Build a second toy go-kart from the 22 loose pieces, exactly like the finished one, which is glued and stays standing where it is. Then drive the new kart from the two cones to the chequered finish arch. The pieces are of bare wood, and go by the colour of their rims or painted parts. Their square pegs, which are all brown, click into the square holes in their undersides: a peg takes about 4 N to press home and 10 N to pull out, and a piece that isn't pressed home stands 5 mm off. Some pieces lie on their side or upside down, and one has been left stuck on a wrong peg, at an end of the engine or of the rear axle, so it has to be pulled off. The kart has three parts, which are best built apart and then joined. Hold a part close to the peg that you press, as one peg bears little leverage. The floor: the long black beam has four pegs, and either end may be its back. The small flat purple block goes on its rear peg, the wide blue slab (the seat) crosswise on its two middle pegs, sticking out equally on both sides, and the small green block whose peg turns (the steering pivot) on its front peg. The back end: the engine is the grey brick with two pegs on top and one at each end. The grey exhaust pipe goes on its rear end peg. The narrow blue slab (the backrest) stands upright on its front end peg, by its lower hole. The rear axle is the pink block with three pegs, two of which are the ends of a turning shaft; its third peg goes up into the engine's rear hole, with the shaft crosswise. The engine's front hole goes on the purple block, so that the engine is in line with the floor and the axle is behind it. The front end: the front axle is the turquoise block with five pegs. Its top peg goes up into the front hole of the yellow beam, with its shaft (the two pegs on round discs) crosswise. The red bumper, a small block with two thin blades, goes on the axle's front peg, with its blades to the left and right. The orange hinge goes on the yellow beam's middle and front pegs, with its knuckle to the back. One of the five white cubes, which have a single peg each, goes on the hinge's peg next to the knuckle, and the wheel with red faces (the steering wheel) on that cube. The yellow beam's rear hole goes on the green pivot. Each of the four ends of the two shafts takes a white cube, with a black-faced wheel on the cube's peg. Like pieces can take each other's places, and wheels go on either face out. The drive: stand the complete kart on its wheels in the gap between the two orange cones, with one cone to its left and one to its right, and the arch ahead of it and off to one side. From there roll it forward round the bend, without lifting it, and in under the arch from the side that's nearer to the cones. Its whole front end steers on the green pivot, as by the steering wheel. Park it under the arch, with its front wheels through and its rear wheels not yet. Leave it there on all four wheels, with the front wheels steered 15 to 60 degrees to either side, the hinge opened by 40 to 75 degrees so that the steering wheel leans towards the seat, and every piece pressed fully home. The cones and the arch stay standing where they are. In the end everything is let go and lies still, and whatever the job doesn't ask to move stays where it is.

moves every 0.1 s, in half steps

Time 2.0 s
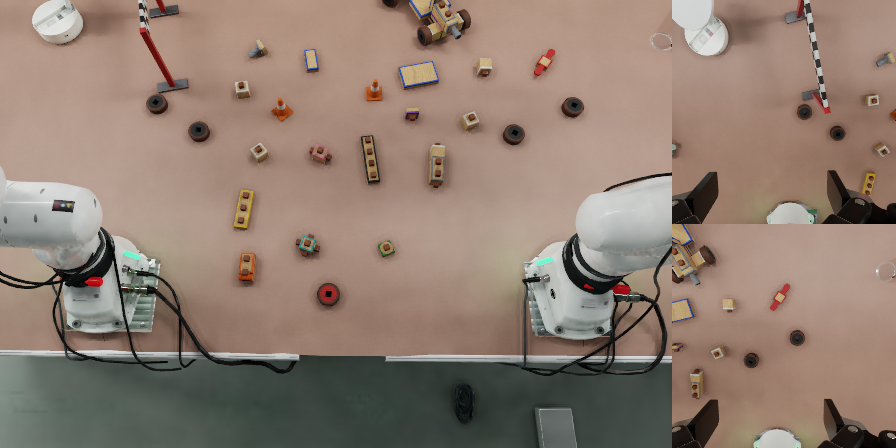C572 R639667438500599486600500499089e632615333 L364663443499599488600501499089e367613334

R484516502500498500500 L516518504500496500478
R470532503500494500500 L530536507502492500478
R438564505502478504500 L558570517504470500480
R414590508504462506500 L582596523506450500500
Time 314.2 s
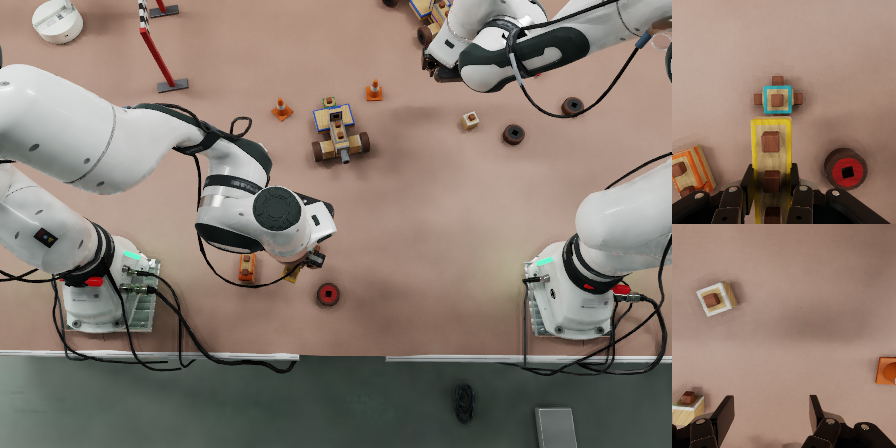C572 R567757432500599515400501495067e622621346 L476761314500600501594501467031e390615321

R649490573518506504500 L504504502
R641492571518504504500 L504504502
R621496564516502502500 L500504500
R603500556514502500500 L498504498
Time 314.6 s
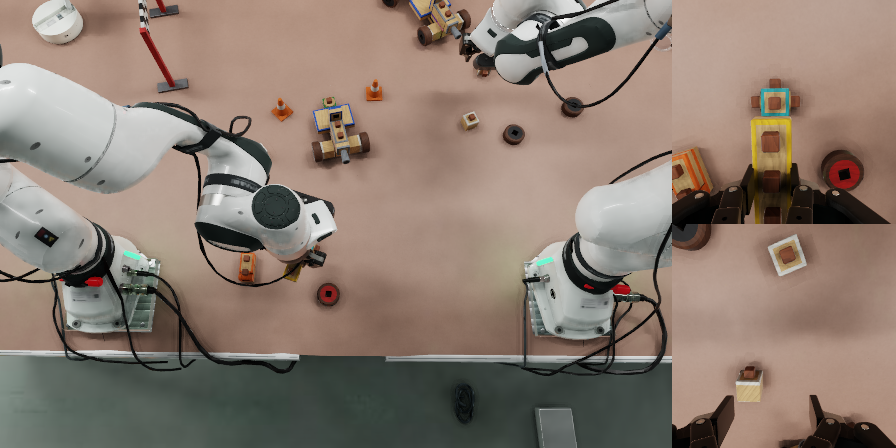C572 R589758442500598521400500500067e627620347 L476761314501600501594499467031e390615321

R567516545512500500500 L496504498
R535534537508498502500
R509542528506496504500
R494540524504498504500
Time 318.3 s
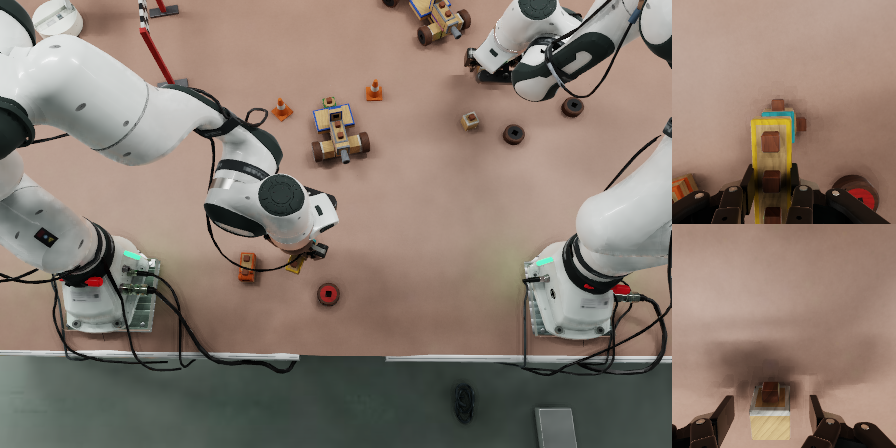C572 R596781450501597526400500503067e627633366 L477768320501600499594499465031e396619333

R500498500500500500460 L510506500
R500498500500500500460 L510506500
R500500500500500500460 L508506498
R500502500500500500460 L506504498
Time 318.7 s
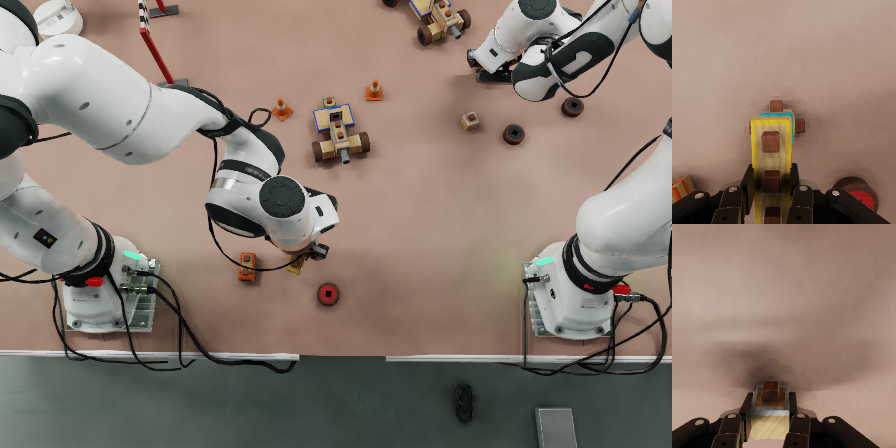C572 R596781450501597526400500503032e627633366 L478769320501600500594499466031e397619333

R500502500500500500468 L506504500
R500502500500500500468 L506504500
R500502500500500500468 L504504500
hold
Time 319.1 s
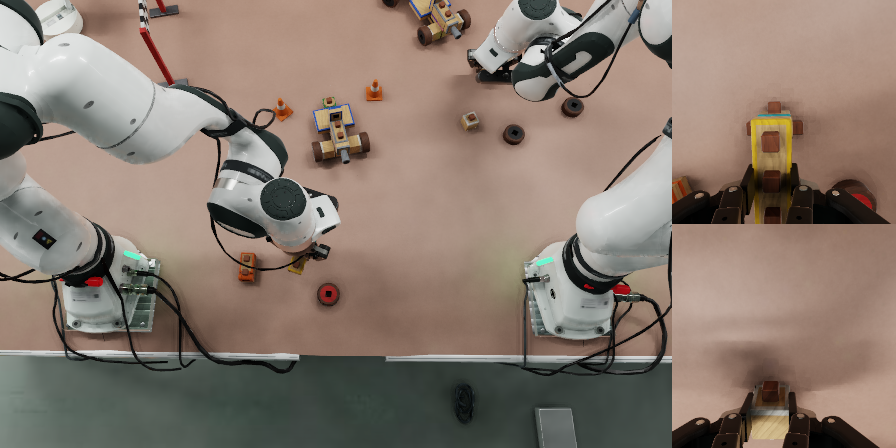C572 R597781450501597526400500503032e627633366 L478769320501600500594499466031e398619334

hold
hold
L500500500
L500500500
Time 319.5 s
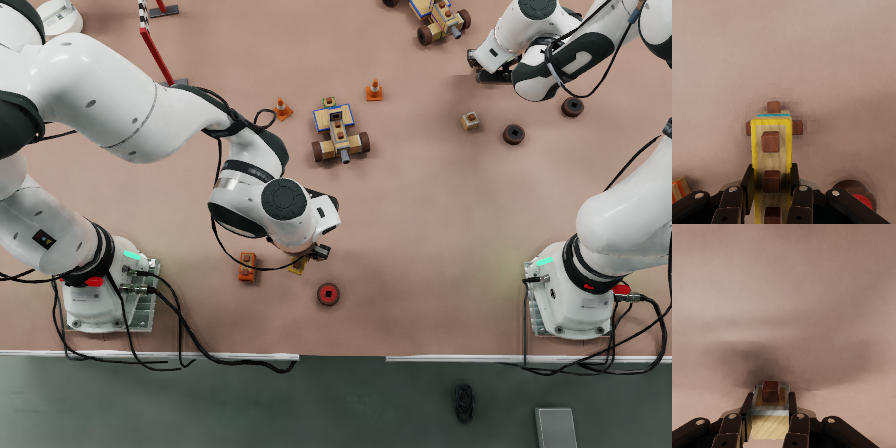C572 R597781450501597526400500503032e627633366 L478770320501600500594499467031e398620334

L500502500
hold
hold
L500502500
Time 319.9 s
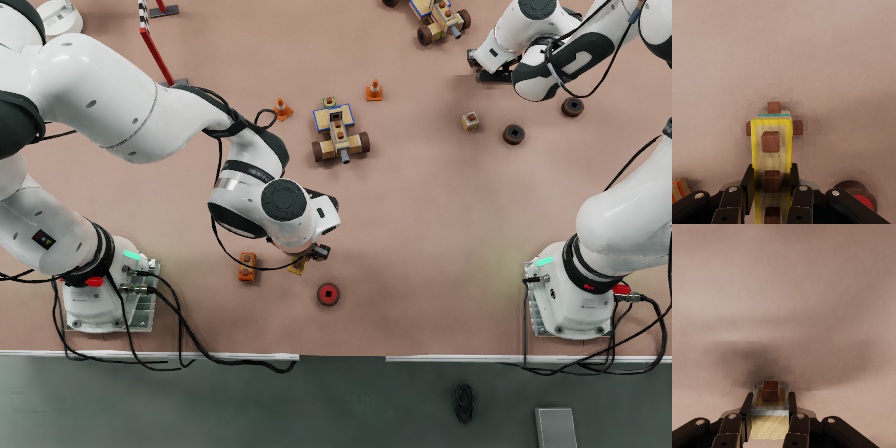C572 R596781450501597526400500503032e627633366 L478770320501600500594499466031e398620334

hold
L500504500
hold
hold
hold
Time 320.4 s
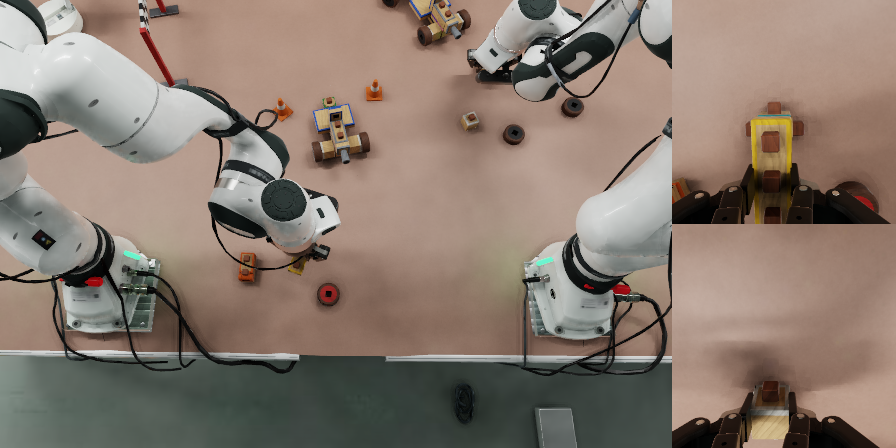C572 R596781450501597526400500503032e627633366 L478770320501600500594499467031e398620335

L500502500
hold
L500502500
L500504500
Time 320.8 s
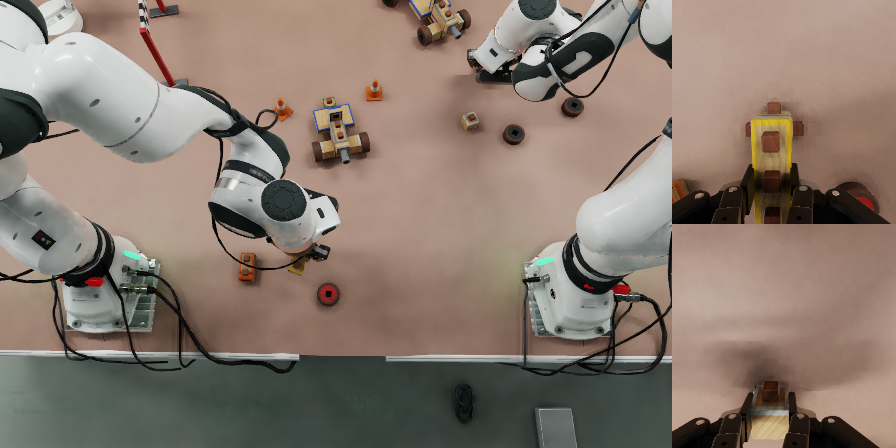C572 R596781450501597526400500503032e627633366 L478770320501600500594499466031e399620335

L500504500
L500506500
L498508498
L498508498
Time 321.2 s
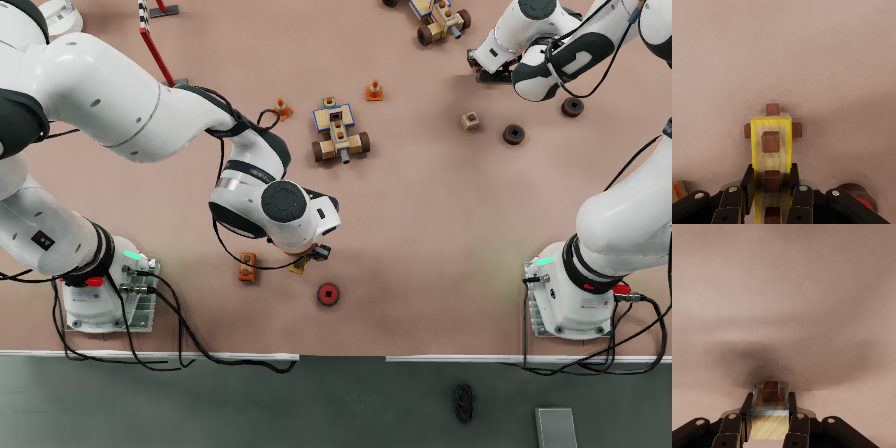C572 R596781450501597526400500503032e627633366 L479770320502600501594499466031e399620335

L496508498
L496508498
L496508498
L496508498
L496508498
L496508498
L496508498
R500484500 L494508496
R500466500 L494508496
R502446496492506506490 L492508494
R504426492484512514490 L490508494
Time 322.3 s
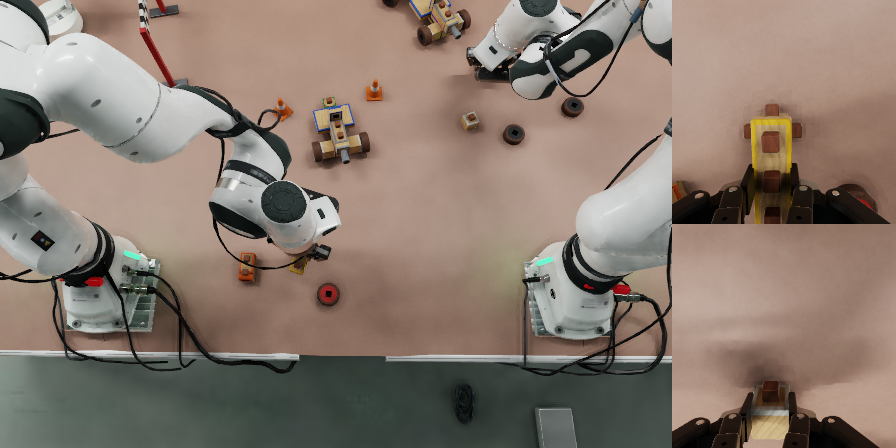C572 R595779451498597524400497505032e629632365 L479770320502600501594499466031e399620335

R514418482474516520490 L490508492
R523416472468520527490 L490508492
R529432457459524531490 L492508490
R527450450453528537490 L492508490
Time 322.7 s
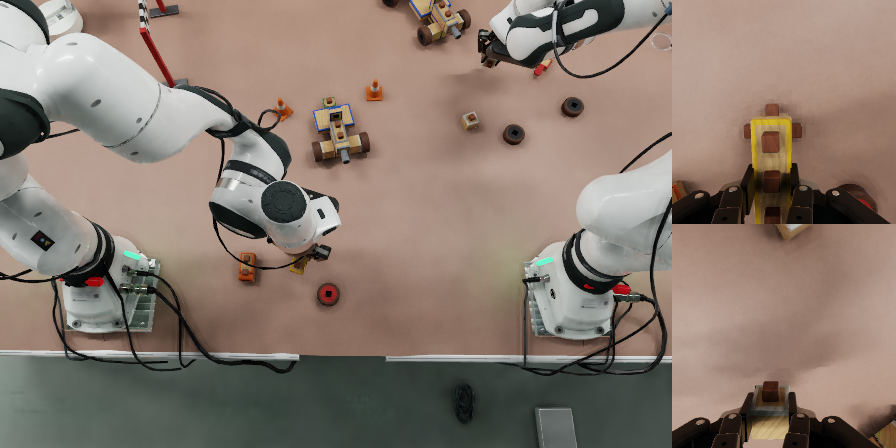C572 R598771449486599508403484521032e639630362 L479771320502600501594499467031e399620335

R521464446445530539490 L492508490
R511472448441532543490e596526504 L490508492
R501478452435532543490e602548524 L490508494
R491480460433534547490 L490508496
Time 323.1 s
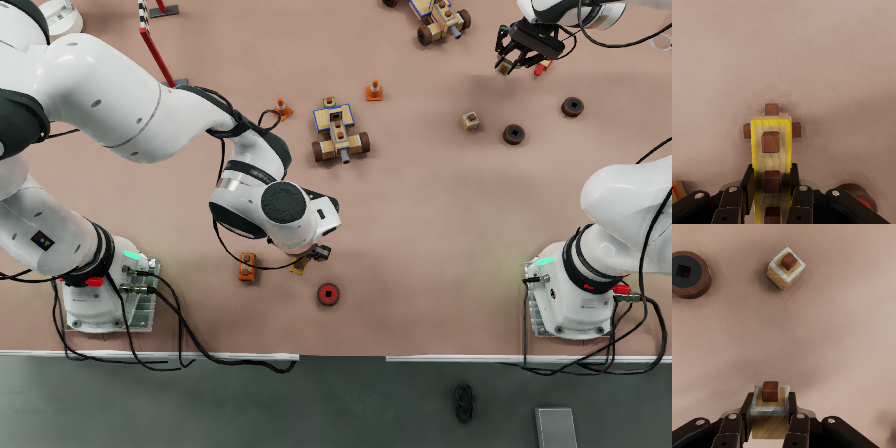C572 R604768441469594482412480544032e651632361 L479771320502600501594499467031e399620335

R487480466431536547490 L492508496
R483478468429536545490 L494508498
R481474468429532539490 L494506498
R485472470431528535490 L496506498
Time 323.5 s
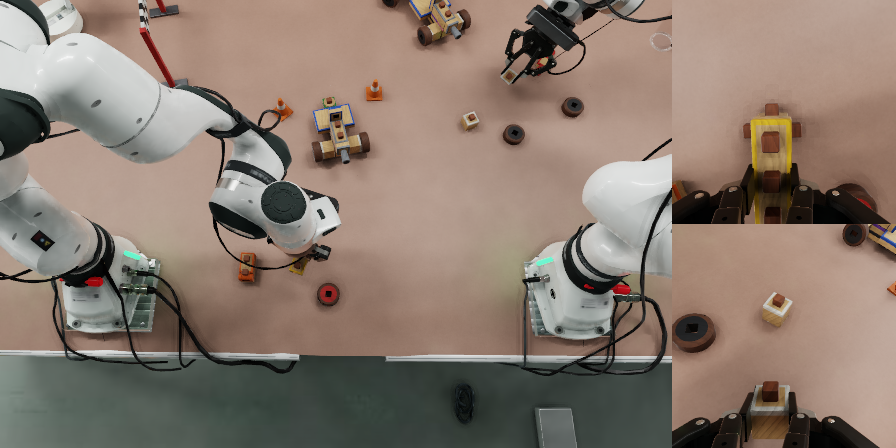C572 R607769434449576459426486566032e663644368 L479771320502600501594499467031e399620335

R486476474437522531490e551590543 L496506498
R486482478443520529490e543588539 L496506498
R480496488456514525490 L496506498
R476508496468510521490 L496506498
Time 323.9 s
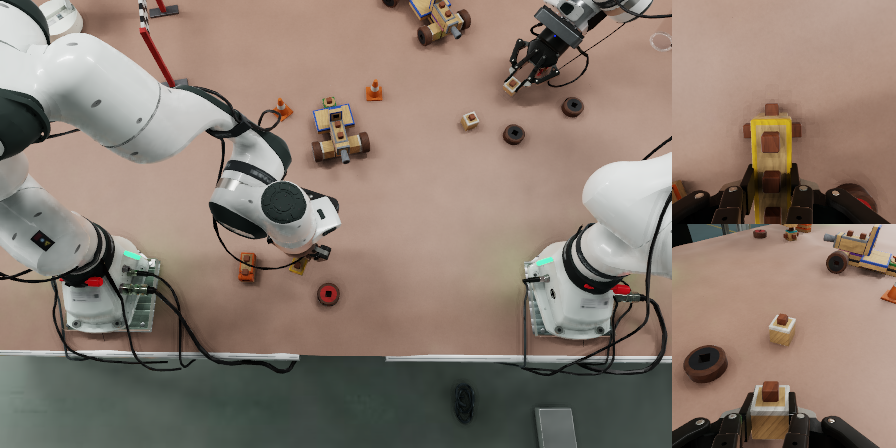C572 R609773430438557446434500575032e669657374 L479771320502600501594499467031e399620335

R472506503482506516490 L496506498
R470496507490502512490 L496506498
R472480507496500510490 L496506498
R476474506500500508490 L496506498
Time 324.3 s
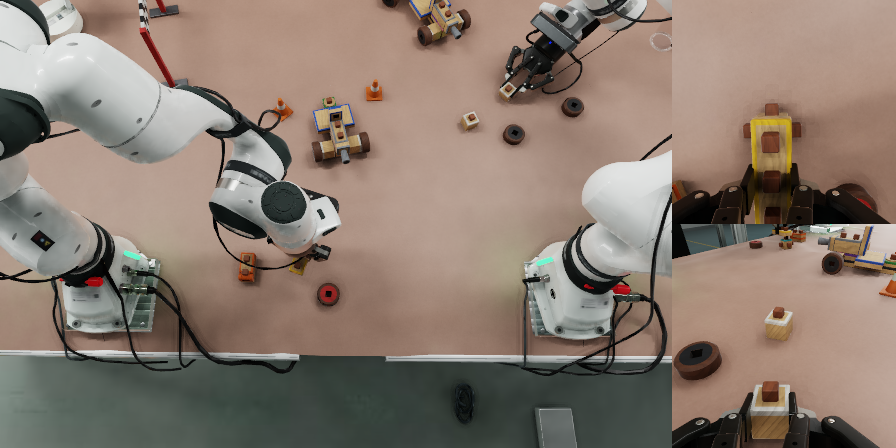C572 R608778430436552444435502576032e671664378 L479771320502600501594499467031e399620335

R478476504500500508490 L496506498
R478480504500500508490 L496506498
R480482504500500508490 L496506498
R480484504500500508490 L496506498
R480486504500500508490 L496506498
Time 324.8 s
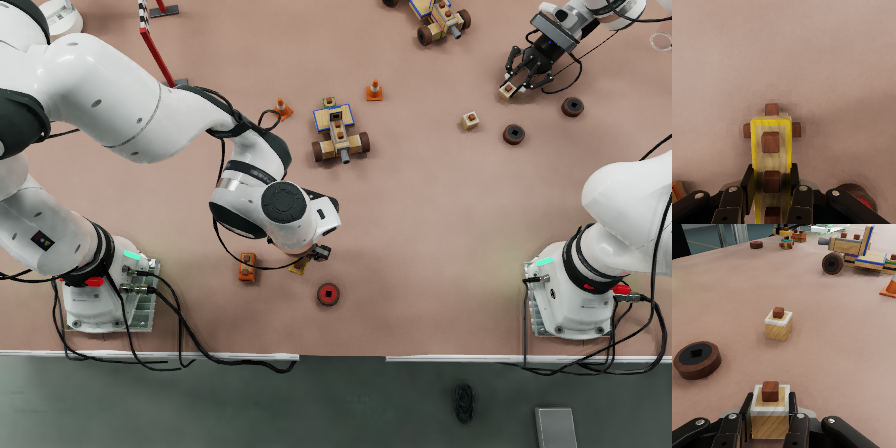C572 R608778430436552443435502576032e670665378 L479771320502600501594499467031e399620335

R480488504502500508490 L496506498
R480490504502502508490 L496506498
R480492504502502508490 L496506498
R480494504502502508490 L496506498
R478496504502502508490 L496506498
R478496504502502508490 L496506498
R478498504502502508490 L496506498
R478498504502502508490 L496506500
R478498504502502508490 L496506500
R478498504502500508490 L496506500
R478498502502500508490 L496506500
R478498502502500508490 L496506500
R478498502502500506490 L496506500
R478498502502500506490 L496506500
R478496502502500506490 L496506500
R478496502502500506490 L496506500
R478496502502500506490 L496506500
R478496502502500506514 L496496500
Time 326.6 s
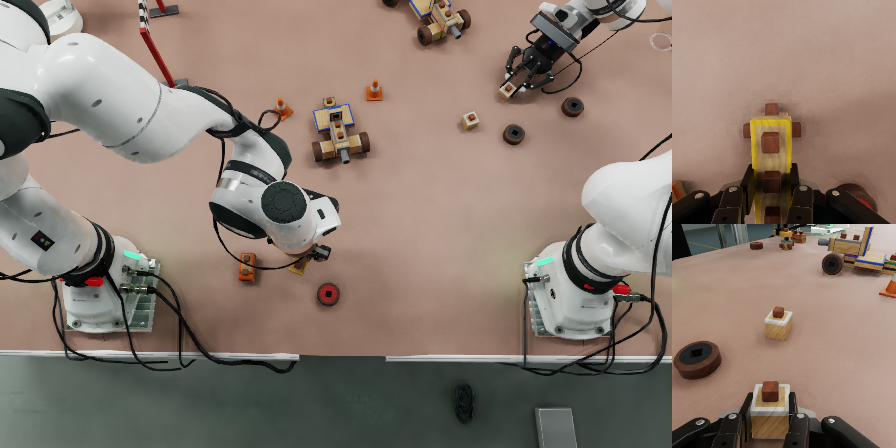C572 R608778430436551443435503576032e670665378 L479771320502600501594499467031e399620335

R478496502502500506514 L496484500
R478496502502500506514 L494472494
R478494502502500508509 L492462490
R494474514502500508500 L490454490
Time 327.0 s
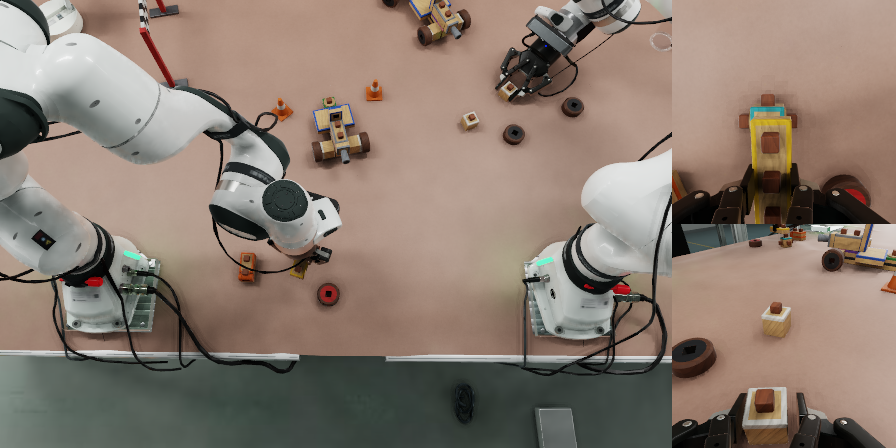C572 R606781430436551443435503576046e670666379 L479770317502600497595498468031e398620335

R515456528502500508500 L484448492504504502490
R549436551512500500500 L478448496508504502490
R573420565520496492500 L472452499510504502490
R583418565540490475522 L470460503512504502490
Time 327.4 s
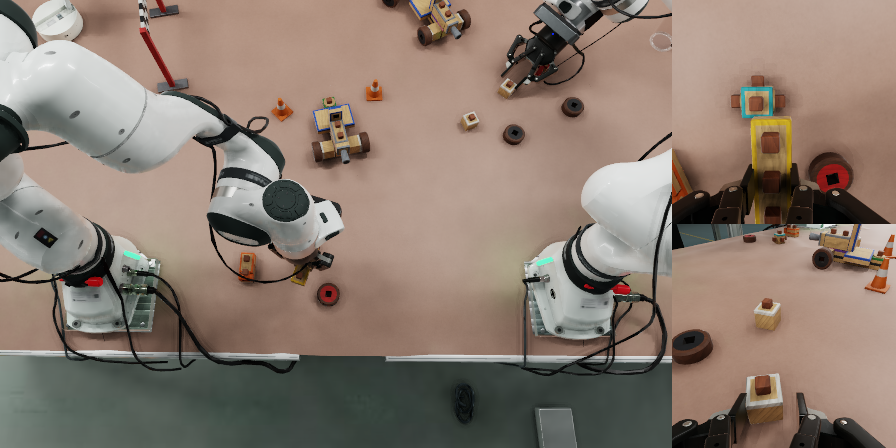C572 R612777438436556448436499577046e669665378 L480765312502600495595496468031e396618331

R589418552553484459522 L466468507512504502490
R585420540563478445521 L468476515512504502490
R578424525567476439507 L470482521510504502490
R576430509565474435500 L472486523510502502490
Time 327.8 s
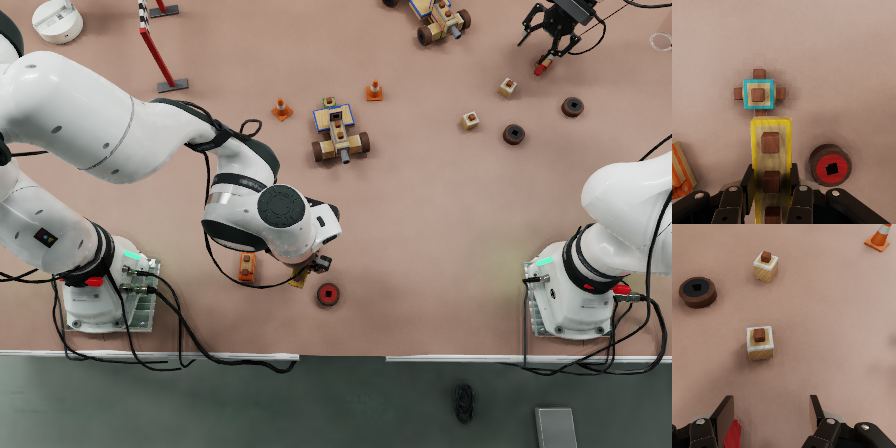C572 R622768452455583467431491572067e664649372 L479763311502600496594497467031e393617327

R578438499561474435500 L474488522510502504490
R576446493551476441500 L474488520508502502490
R572452491543478445500 L476488520508502502490
R566462495533484453500 L480486520508502502490
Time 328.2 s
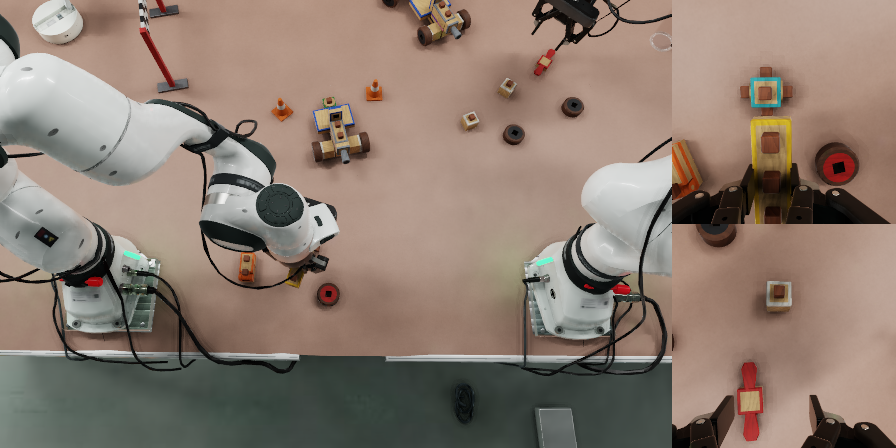C572 R631762457483598489421493561067e655634362 L477763311501600496594498467031e392616325

R564470499527488460500 L488486520510502500490
R552496495519492470500 L498486516508502498490
R540518491514496478500 L504488508
R528528485508498484500 L504494504
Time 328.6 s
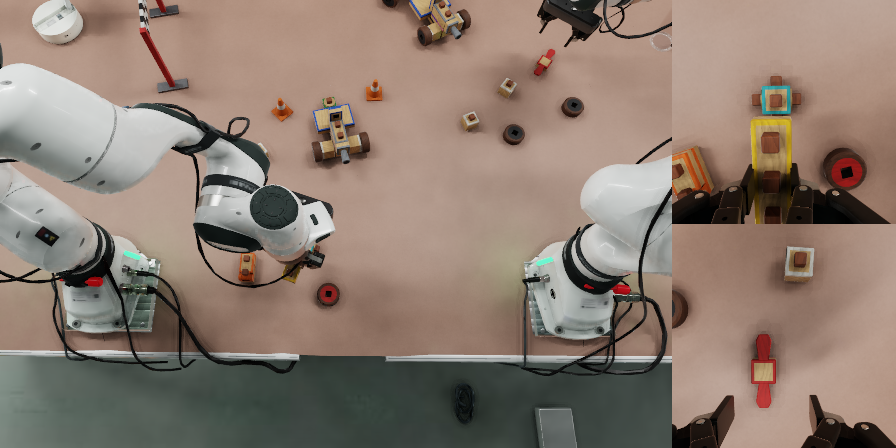C572 R636762459496600499417497556067e651631360 L476761314501600501594499466031e390615321

R520528484504500488500
R514516488502500492500 L502502498
R512506492 L502504496
R512500494 L502504496
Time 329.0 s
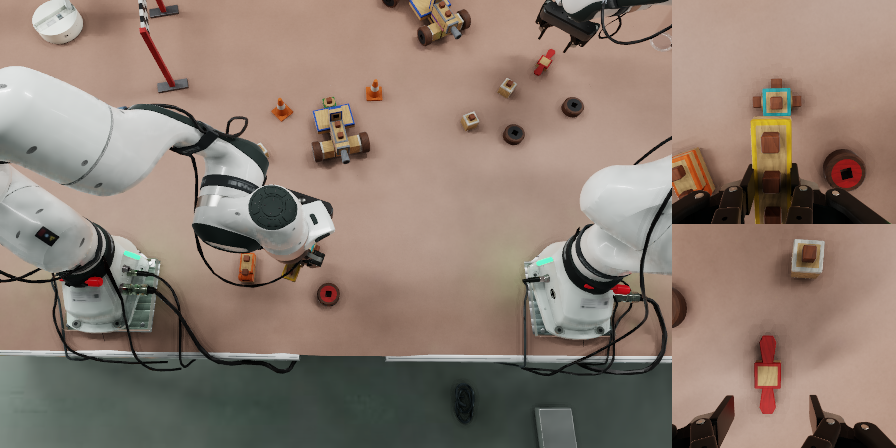C572 R637766458498600500417498556067e651631360 L476761314502600501594499466031e389615320

R514496494 L502504496
R512494494 L502504496
R510494492 L502504496
R508494492 L502504496
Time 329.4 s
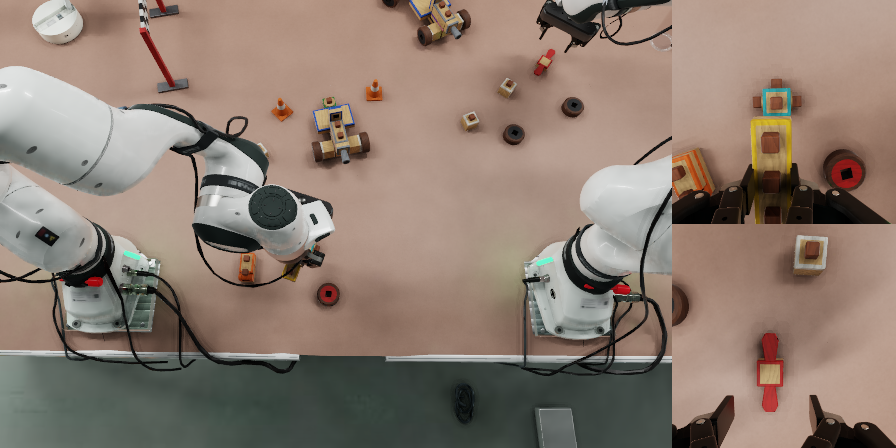C572 R638766458499600500417499556067e651631360 L476761314502600501594499466031e389615320

R506494492 L502504496
R506494494 L502504496
R506492494 L502504496
R506492494 L502504496
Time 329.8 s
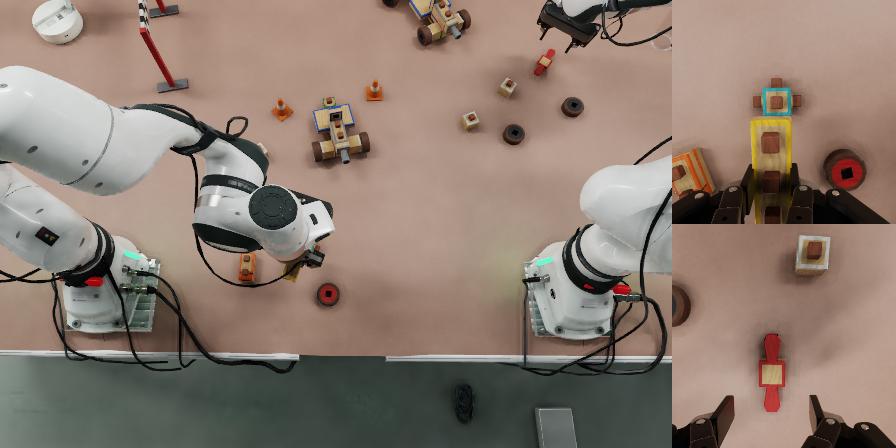C572 R638766457500600500417500556067e651631360 L476761314501600501594499466031e389615321

R504494496 L504502496
R502496498 L504500498
L506500498
L506498498
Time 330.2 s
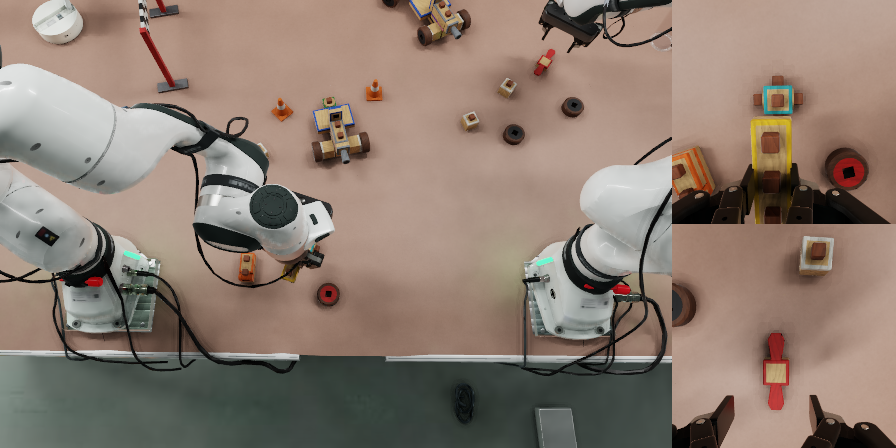C572 R639765457501600500417500556067e650630359 L475761314501600500594499466031e390615321

L506496498
L506496498
R496502502 L506498500
R496502502
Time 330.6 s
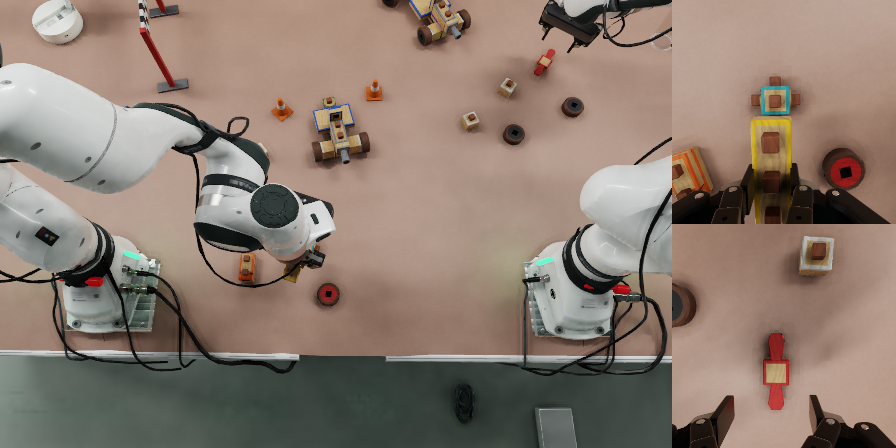C572 R639765457501600500417500556067e650630359 L476761314501600500594499466031e390615322

R496502502
R496502502
R496502502
R496502502
R496502502
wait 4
R498516498 L504504512500500502490
R496530494498504502500 L508508522498500502490
R494544490 L511514532496498502490
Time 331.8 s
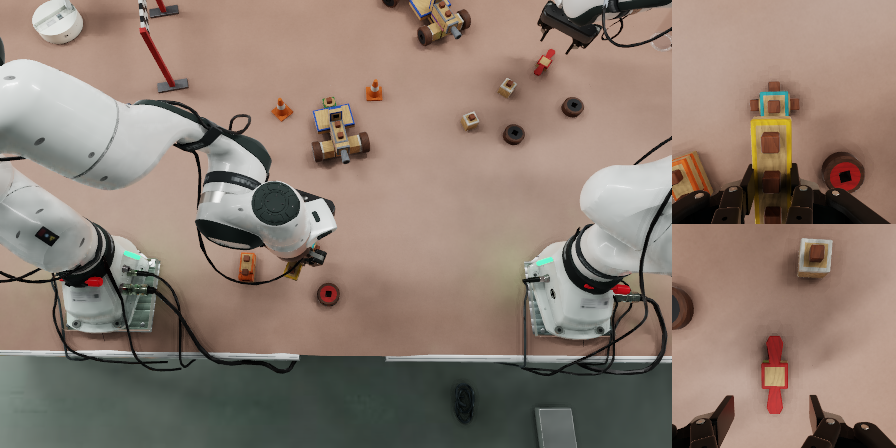C572 R638767456500600500418500557067e651631360 L477761316501600500594499466031e391615323

R494552490 L513518536494498504490
R500556494 L508526524494498504490
R502558498 L506532512494498502490
R504556500 L504530500
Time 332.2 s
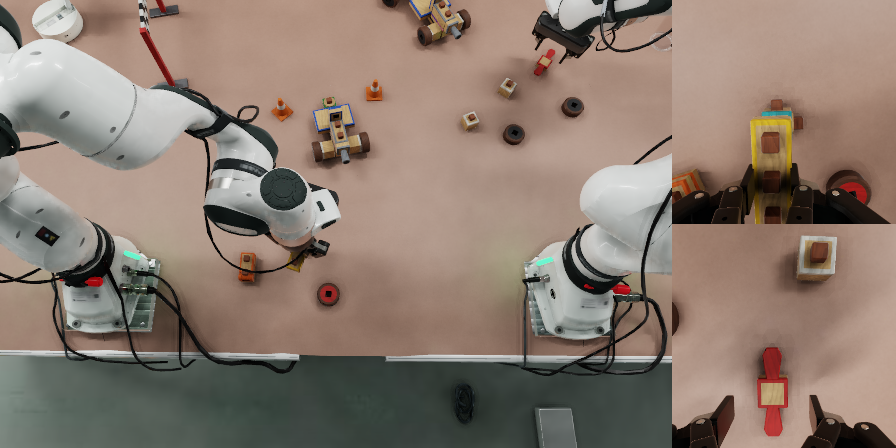C572 R637774455498600499418499558067e653634363 L478765320500600498594499465031e394617330

R504552502 L502526494
R504536504 L502516492
R504526506 L504510492
R506518508 L504504494
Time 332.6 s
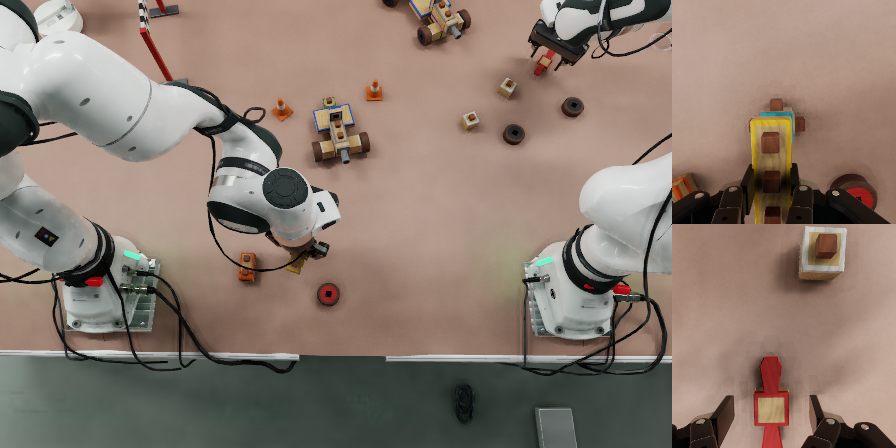C572 R637779454498600499419499558067e654636365 L478768320500600496594499465031e397619334

R508514510 L504502496
R508512510 L504502498
R508512510 L504500498
R506512510 L504500498
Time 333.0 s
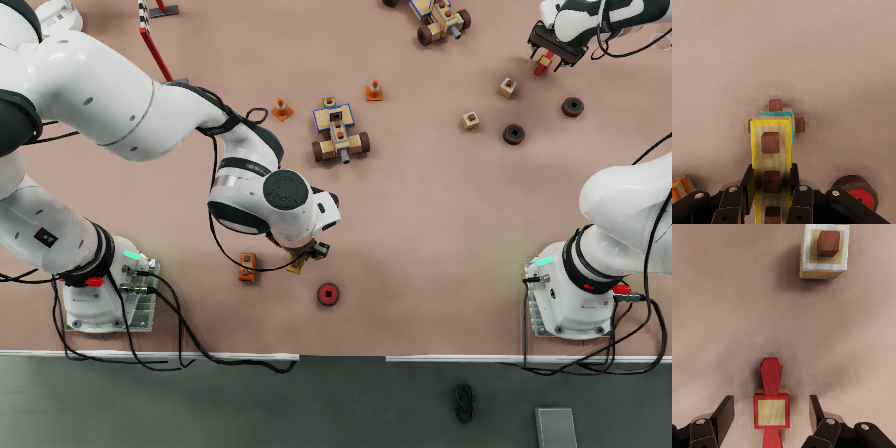C572 R637780454498600499419499558067e654637366 L478769320500600496594499465031e397619335

R506510510 L504500496
R506510510 L504500496
R508510510 L504500496
R508510510 L502500498
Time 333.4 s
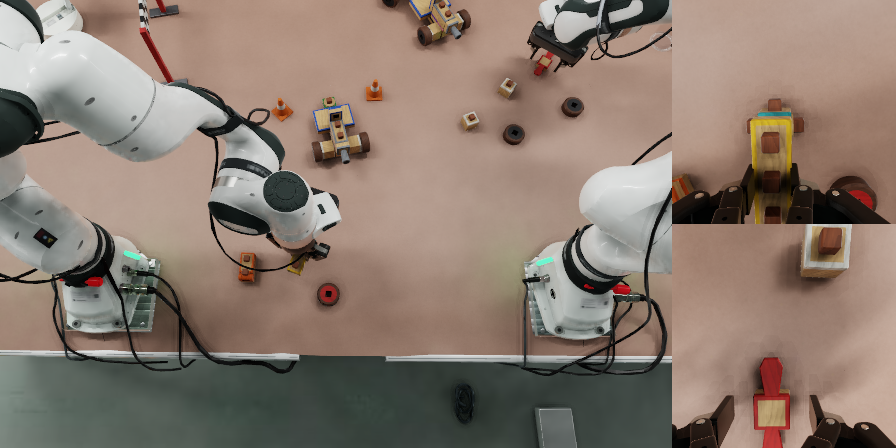C572 R637781454498600499418499558067e654637366 L478769320500600496594499466031e398620335

R506508510 L502500498
R504506508 L500502500
R504504508
R502504506
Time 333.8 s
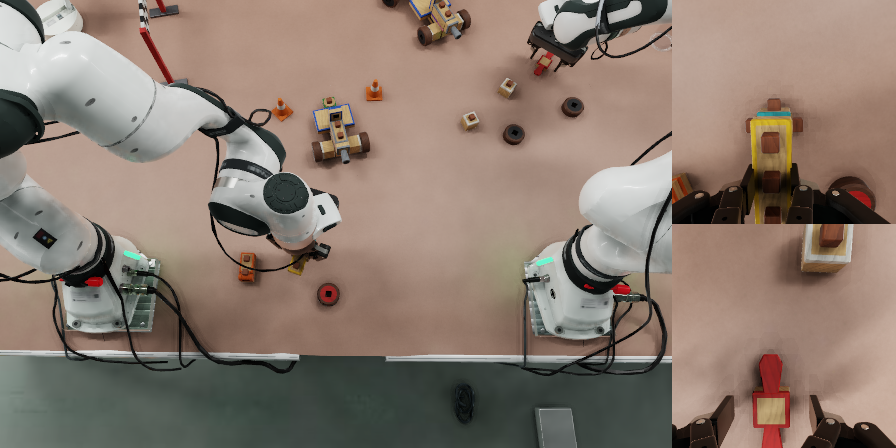C572 R637782455499600499418500558067e653638367 L478769319500600497594499467031e398620335

R502502504500502498460 L500502500
R500502502500502498460 L500504500
R500502500500500500460
R500504498500500500460
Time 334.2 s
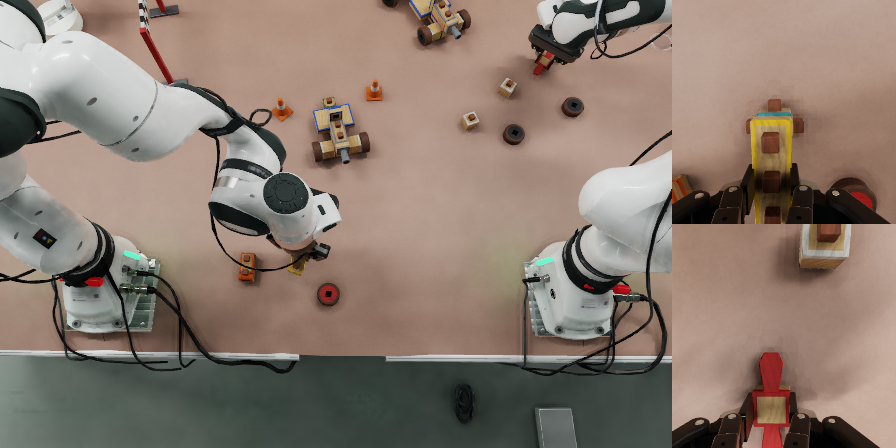C572 R637782455500600500419500558032e653638368 L478770320500600497594499467031e398620335

R502502498500500500467
R502504498500500500469 L500502500
R502504498500500500469
R502504498500500500469
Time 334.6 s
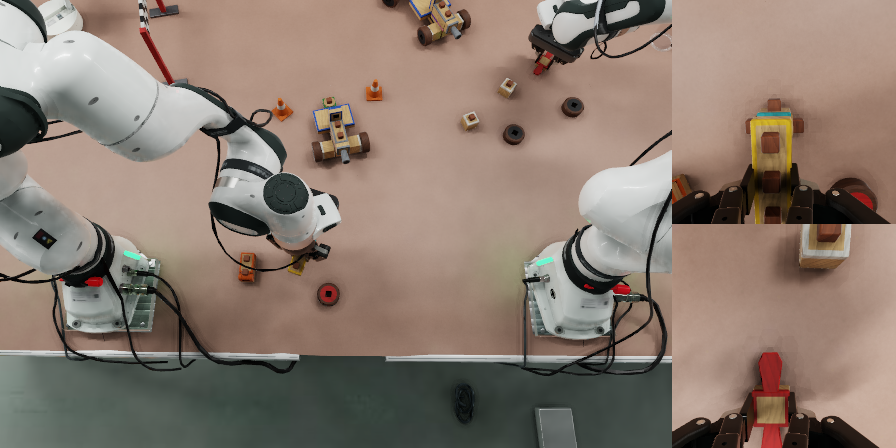C572 R637782455500600500419500558031e653638368 L478770319500600497594499467031e398620335

hold
L500502500
hold
L500504500
hold
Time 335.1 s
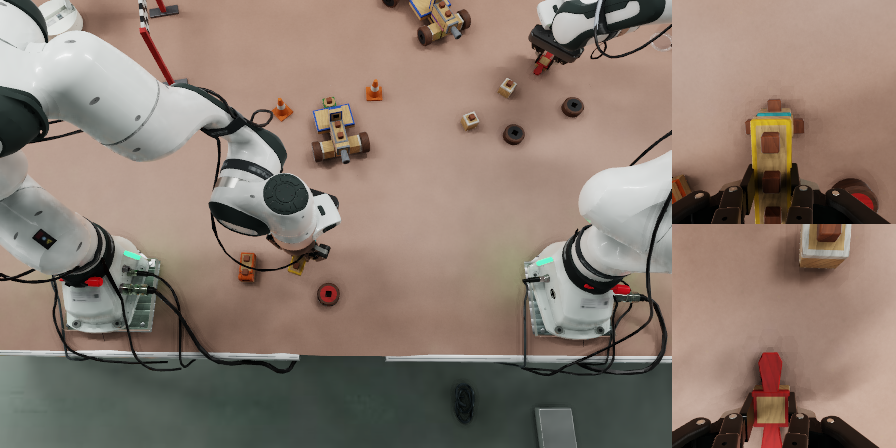C572 R637782455500600500419500558031e653638368 L478770320500600497594499467031e398620335

hold
hold
L500502500
hold
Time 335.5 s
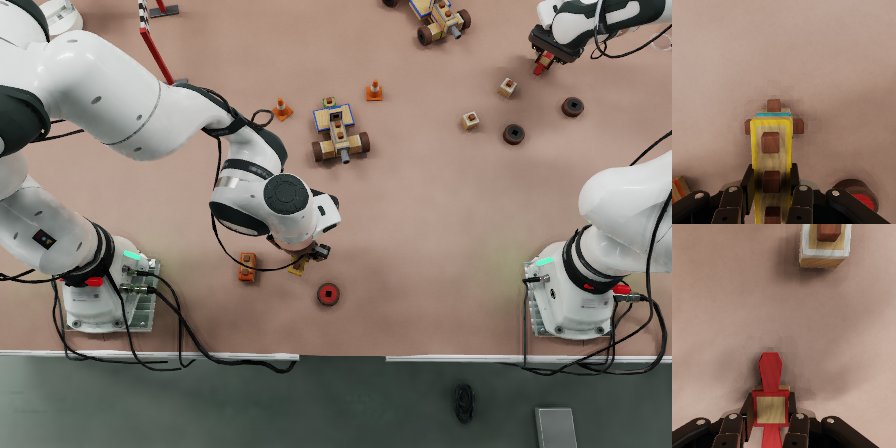C572 R637782455500600500419500558031e653638368 L478771319500600497594499467031e399620336

L500504500
hold
L500504500
L500504500
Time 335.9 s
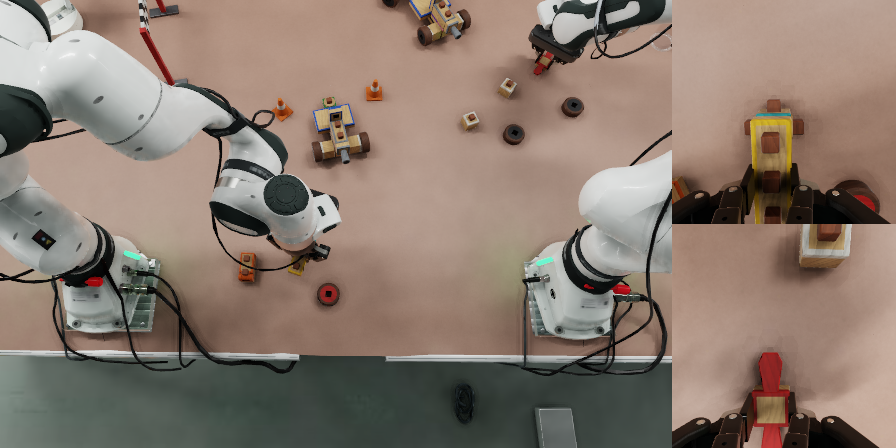C572 R637782455500600500419500558031e653638368 L478771320500600497594499467031e399621336

L500506500
L500504500
hold
hold
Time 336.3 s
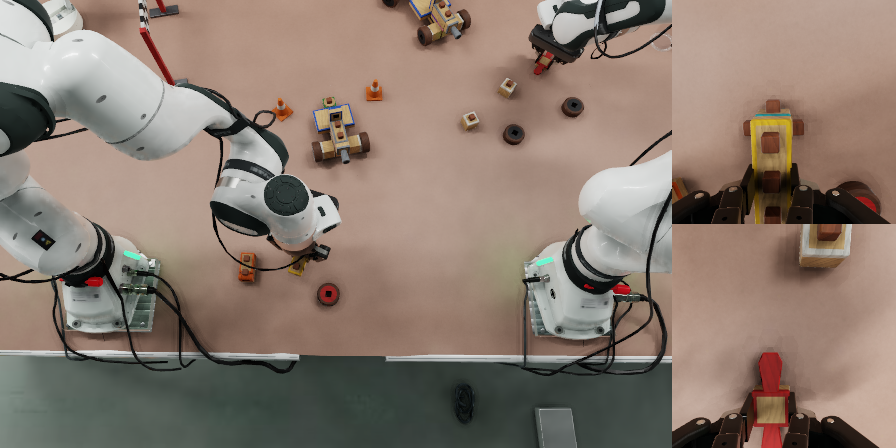C572 R638782455500600500419500558031e653638368 L478772320500600497594499467031e400621337

R500502498
R500502496
R500502496
R500502496
R500502496
R500502496 L500504500
R500502496 L502508500
R500502496 L502510500
R500502496 L500514500
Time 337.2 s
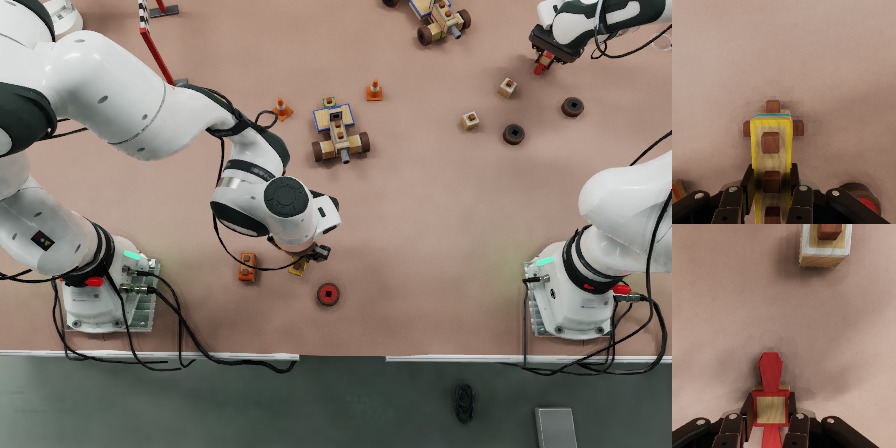C572 R638782456500600500419500558031e653638368 L478772320500600498594499467031e400621337

R500502496 L500516500
R500502496 L500518500
R500502496 L500518500
R500502496 L500518500
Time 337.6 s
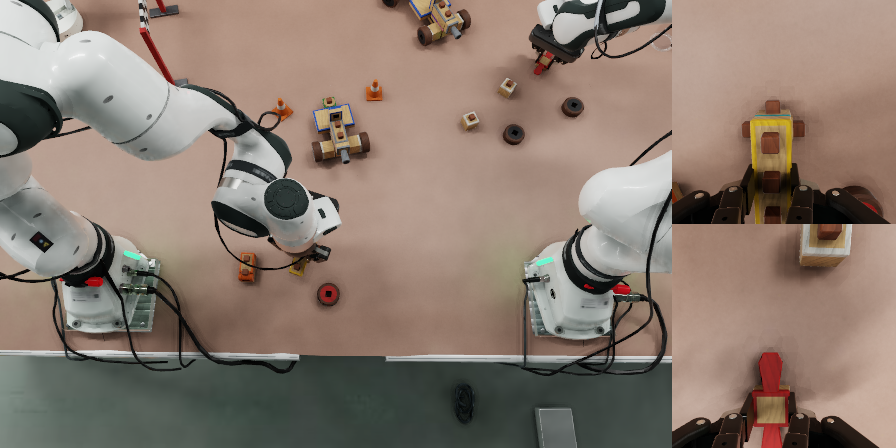C572 R638782456500600500419500558031e653638368 L478773320501600498594499467031e401622337

R500502496 L498518500
R498502496 L498516500
R498502496 L498516500
R498502496 L498516502
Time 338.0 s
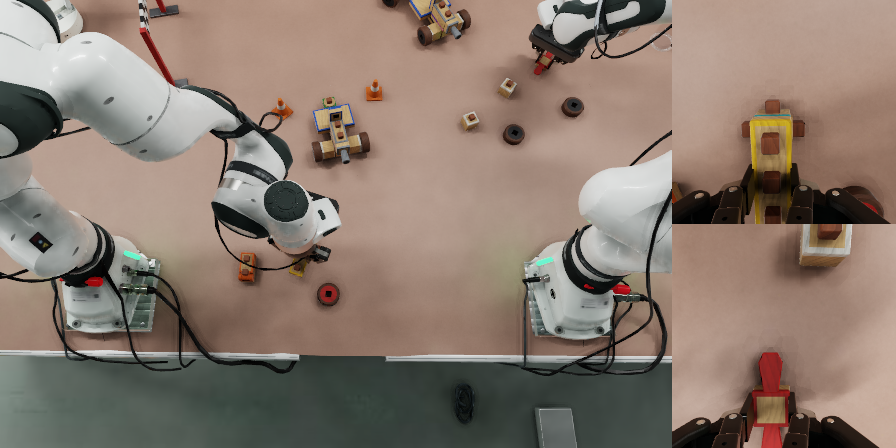C572 R638782456500600500419500558031e653638367 L478773319501600499594499467031e401622337

R498502496 L498516502
R498502496 L498516502
R498502496 L498516502
R498502496 L498516502
R498484496 L498510502
R498466496 L498504502
R490436492498504502490 L498500502
R482406488496508504490 L498498502
R449390471484528512490 L498480502
R423386453476542520490 L498464502
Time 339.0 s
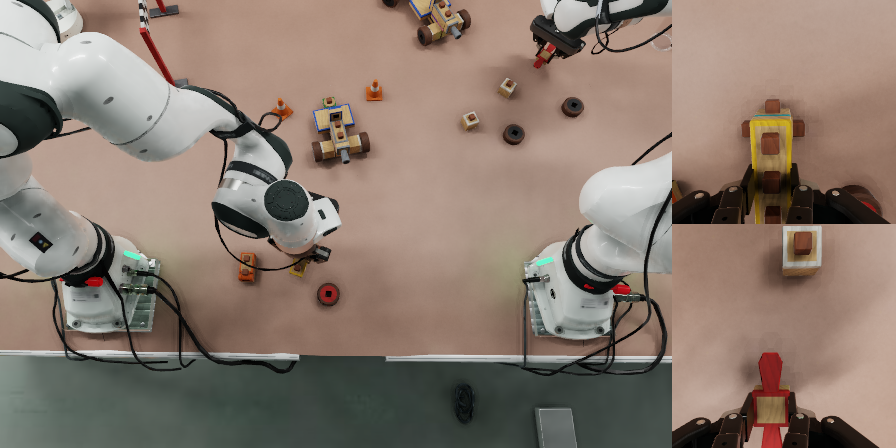C572 R634775455496600497424499565031e652635365 L479773319501600497595498468031e401621337

R397394442468556525490 L500438510498502502490
R383404436462562525490 L498414520502506502490
R377414434458566525490 L509406564512512498490
R373418434456566525490 L518408602520518492490
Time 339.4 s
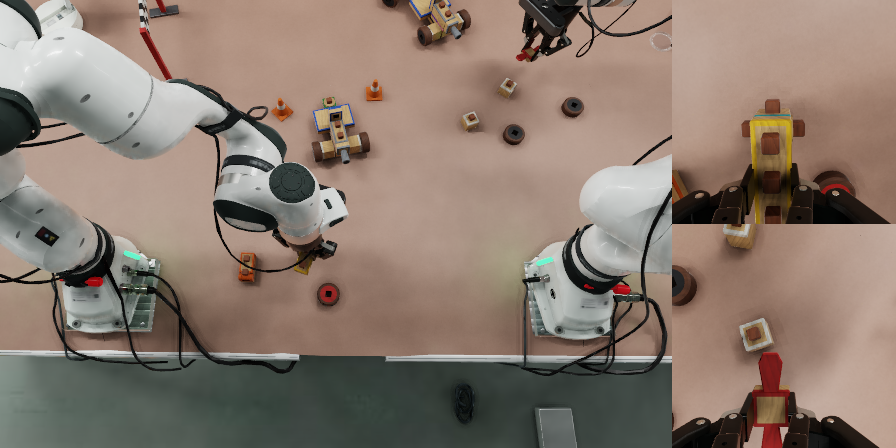C572 R618764448481597483449505586031e648631361 L483764321502600494594496466031e396619334

R373418436452564523490 L528420638524524490490
R371418438450564521490 L535430653524528490490
R369414440446562517490 L541440659522530490490
R365414440444560517490 L547446663524530490490
